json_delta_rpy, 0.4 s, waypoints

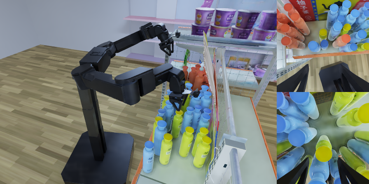R 640 -266 219, 23 -11 -97, -47 -88 -1, 54. L 587 103 375, 49 -16 -85, -31 -95 1, 57. Base. Camera 502 -960 770, -10 82 -56, 99 12 0

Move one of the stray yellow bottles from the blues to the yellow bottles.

{"right": {"position": {"x": -0.4, "y": 2.8, "z": -45.6}, "rotation": {"roll": 0.4, "pitch": 0.5, "yaw": 0.2}, "grip": 0.53}, "left": {"grip": 0.59}}
